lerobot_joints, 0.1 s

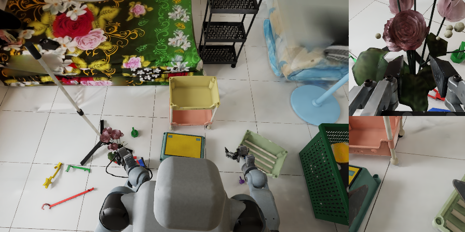R joints -94 55 38 106 28 -19 -13, 429 -329 241, 79 21 -57, 26 -97 0, 101. L joints 95 -69 -18 -130 -40 24 -71, 328 358 311, 59 56 -58, 61 -78 -13, 33. Camera -48 40 1535, 45 1 -89, 6 -100 2
{"right_j1.pos": -93.8, "right_j2.pos": 54.5, "right_j3.pos": 38.1, "right_j4.pos": 106.4, "right_j5.pos": 27.8, "right_j6.pos": -19.5, "right_j7.pos": -12.6, "right_grip.pos": 100, "left_j1.pos": 95.2, "left_j2.pos": -68.8, "left_j3.pos": -17.9, "left_j4.pos": -129.9, "left_j5.pos": -39.9, "left_j6.pos": 24.3, "left_j7.pos": -70.6, "left_grip.pos": 32}

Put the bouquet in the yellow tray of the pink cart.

{"right_j1.pos": -93.8, "right_j2.pos": 54.5, "right_j3.pos": 38.1, "right_j4.pos": 106.4, "right_j5.pos": 27.8, "right_j6.pos": -19.5, "right_j7.pos": -12.6, "right_grip.pos": 100, "left_j1.pos": 92.0, "left_j2.pos": -67.5, "left_j3.pos": -16.2, "left_j4.pos": -131.6, "left_j5.pos": -40.7, "left_j6.pos": 29.2, "left_j7.pos": -70.2, "left_grip.pos": 0}
